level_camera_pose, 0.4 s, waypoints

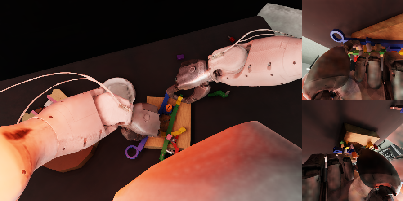R 96 740 296, -17 96 -21, 87 4 -49, 10, tips -47 -84 192, -46 -103 194, -28 -77 96, -8 -81 89, 9 -88 81. L -13 742 171, 1 100 -1, 95 -1 30, 0, tips -45 90 187, -45 96 188, -29 79 95, -10 81 92, 9 87 82. Camera 801, 0 93 37, 100 0 0
R524685324483596479587504451010t500500500i500500500m500500500r500500500l500500500 L497686293501600499595499530000t500500500i500500500m500500500r500500500l500500500

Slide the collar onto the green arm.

R523685322483596479587504451000 L497686293501600500595499531000
